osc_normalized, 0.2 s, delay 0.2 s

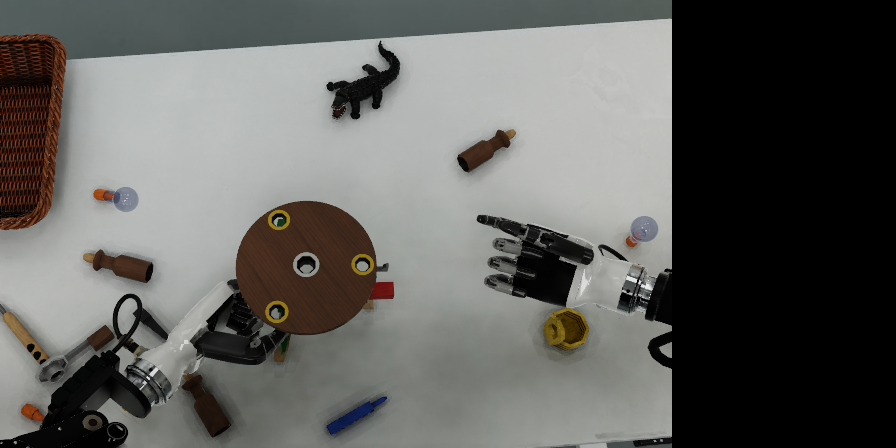R 392 -183 181, 54 55 64, 54 36 -76, 29, tips -66 117 167, -74 170 184, -68 118 134, -87 121 123, -107 124 112. L 328 46 102, 0 -100 10, 94 -3 -33, 13, tips 29 118 189, 31 169 199, 38 127 148, 59 132 142, 80 136 135. Camera 102 10 931, 37 -3 -93, -9 -100 0

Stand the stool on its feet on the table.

[0.000, 0.000, 0.000, 0.000, 0.000, 0.000, 0.25, 0.000, 0.000, 0.000, 0.000, 0.000, 0.000, 0.000, 0.000, 0.000, 0.000, 0.000, 0.000, 0.000, 0.000, 0.000, 0.006, 0.001, -0.019, -0.009, -0.014, -0.008, 1.00, 0.000, 0.000, 0.000, 0.000, 0.000, 0.000, 0.000, 0.000, 0.000, 0.000, 0.000, 0.000, 0.000, 0.000, 0.000]
